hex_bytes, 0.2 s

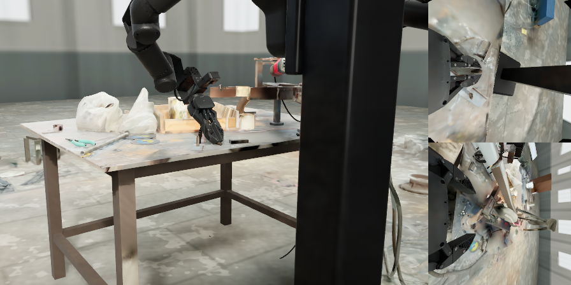R 401 34 1541, -54 56 63, 76 -1 65, 108. L 10 259 1369, 43 78 -45, -73 0 -68, 19. Camera 277, 0 19 98, 100 0 0

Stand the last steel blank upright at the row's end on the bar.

8008008008008008000007FC7FE7FD7F57EF7F8FFF
